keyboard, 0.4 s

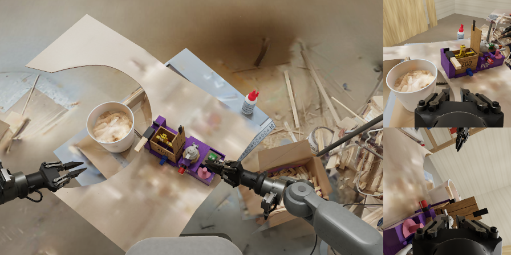R 62 962 340, -87 24 44, -5 -91 41, 17. L -336 926 316, 67 55 50, 59 0 -80, 22. Camera 1113, 1 90 44, 100 -1 0

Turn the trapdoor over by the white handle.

R> d68 f52 s23 k6 e2 x1 L> x1
